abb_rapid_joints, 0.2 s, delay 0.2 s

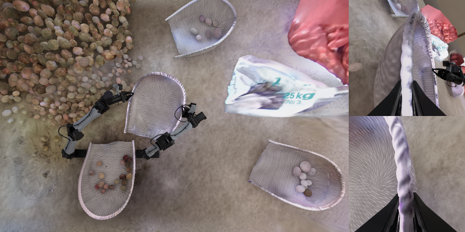R joints -55 130 106 -55 -56 -35, 382 -615 115, 74 39 -55, 1 -83 -56, 20. L joints -43 143 131 -10 18 -46, 476 -206 205, 43 -83 -36, -39 -53 75, 18. Camera 161 -542 1433, 12 0 -99, 0 -100 0
T_ROB_R: MoveAbsJ [-55.1,130.0,105.8,-55.3,-55.8,-34.8], vmax, fine, tool0;
T_ROB_R: g_MoveTo 19.6;
T_ROB_L: MoveAbsJ [-43.0,143.4,131.1,-9.8,18.0,-46.2], vmax, fine, tool0;
T_ROB_L: g_MoveTo 17.9;

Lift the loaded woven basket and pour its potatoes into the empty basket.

T_ROB_R: MoveAbsJ [-54.8,130.7,104.8,-54.3,-50.6,-37.6], vmax, fine, tool0;
T_ROB_R: g_MoveTo 0.0;
T_ROB_L: MoveAbsJ [-43.5,145.4,130.7,-12.2,17.6,-45.7], vmax, fine, tool0;
T_ROB_L: g_MoveTo 0.0;
